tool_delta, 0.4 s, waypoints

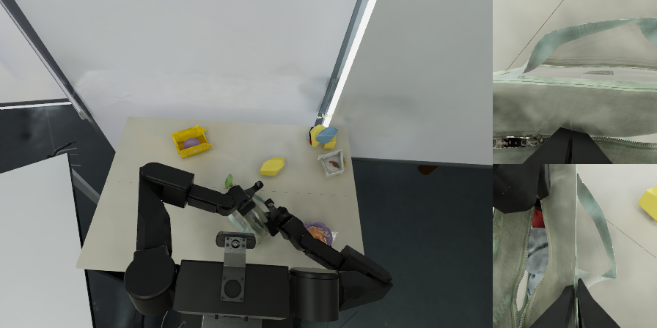R 96 1097 403, -46 70 55, 76 -1 65, 4. L 2 1105 451, 9 97 22, 64 11 -76, 0. Camera 1243, 1 86 50, 100 -1 0

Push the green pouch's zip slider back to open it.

R498502504500499501496 L499501502500500501500
